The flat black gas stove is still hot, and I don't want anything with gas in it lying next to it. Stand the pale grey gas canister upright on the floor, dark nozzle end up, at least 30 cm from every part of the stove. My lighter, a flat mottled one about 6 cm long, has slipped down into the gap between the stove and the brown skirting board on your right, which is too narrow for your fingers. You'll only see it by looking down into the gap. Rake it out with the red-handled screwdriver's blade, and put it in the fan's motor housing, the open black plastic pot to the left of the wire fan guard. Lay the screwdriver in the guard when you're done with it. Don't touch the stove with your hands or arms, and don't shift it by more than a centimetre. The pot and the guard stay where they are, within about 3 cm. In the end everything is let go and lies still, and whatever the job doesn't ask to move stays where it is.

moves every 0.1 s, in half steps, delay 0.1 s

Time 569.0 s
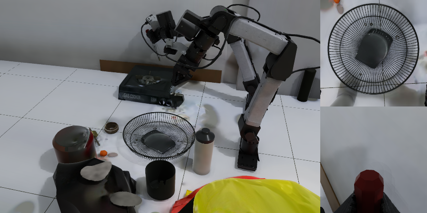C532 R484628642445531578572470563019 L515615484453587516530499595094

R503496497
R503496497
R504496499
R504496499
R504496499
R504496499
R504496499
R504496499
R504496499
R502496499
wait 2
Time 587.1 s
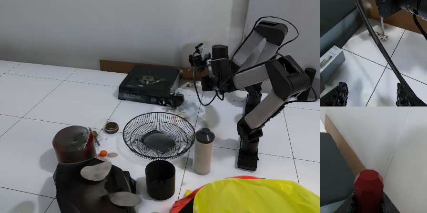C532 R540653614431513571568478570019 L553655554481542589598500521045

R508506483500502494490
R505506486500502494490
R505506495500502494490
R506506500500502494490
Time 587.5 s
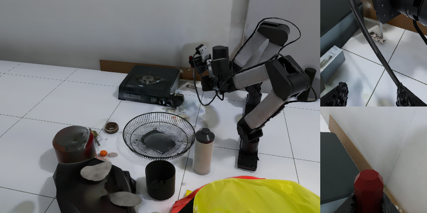C532 R540653610431513571568478570019 L553655554481542589598500521045

R507506502500502494490
R507506502500502494490
R507506502500502494490
R507506502500502494490
R505506503
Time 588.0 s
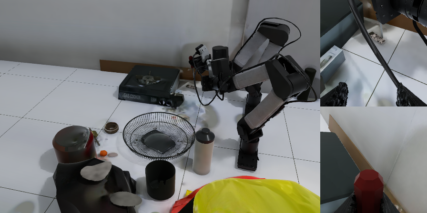C532 R540653610431513571568478570019 L553655554481542589598500521045

R505504503
R503504503
R503504503
R503504503
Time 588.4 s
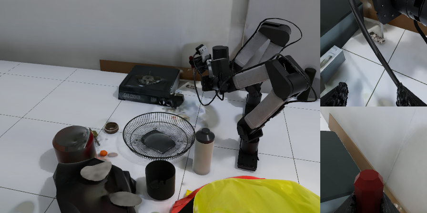C532 R540653610431514571568478570019 L553655554481542589598500521045

R503504503
R503504503
R503504503
R501504502
R501504502
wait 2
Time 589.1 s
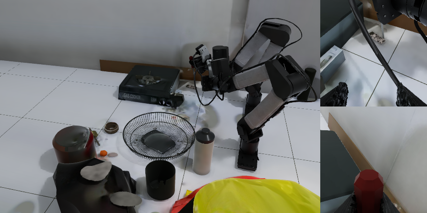C532 R540653610431514571568477570019 L553655554481542589598500521045

hold
R498494501
R498484501
R496454501
R494424502
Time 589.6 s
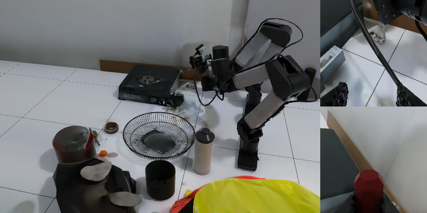C532 R541653610432516572567475570019 L553655554481542589598500521045

R481382499500496506490 L500502506498496499500
R470344496500492515490 L500504515496494495500
R453328488497484519490 L497510536491486488500
R444332476493478521490 L492508554488476480500
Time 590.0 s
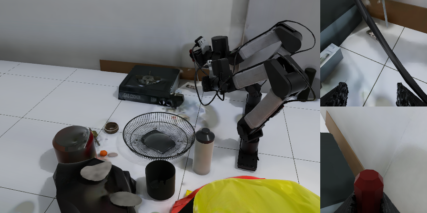C532 R540641611433520572567474569019 L555657555482545587598499521045

R432346465489470520490 L487504582483464476500
R423350455483464521490 L483508598480452472500
R418356450482462524490 L480522607476442473500
R415364449479460522490 L477536606475436476500
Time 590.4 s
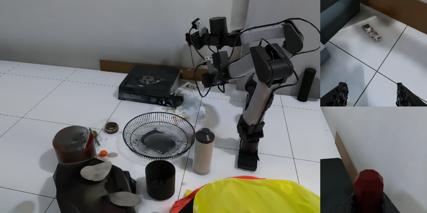C532 R533620609428520566562478575019 L556661569478556580594491532045

R415376447477460523490 L474546601474432482500
R417376446475460523490 L473550597474430488500
R423386446478462525490 L473554590478432496500
R430394449480464524490 L476558585480434501500
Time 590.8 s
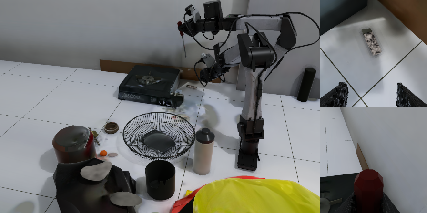C532 R522606605420525554553487584019 L556668590464568564582489557045

R444414455484468523490 L476556565483442507500
R454424461487474522490 L476550550484450511500
R466434466492478523490 L477536521489460511500
R474436472494484524490 L477522508491470511500
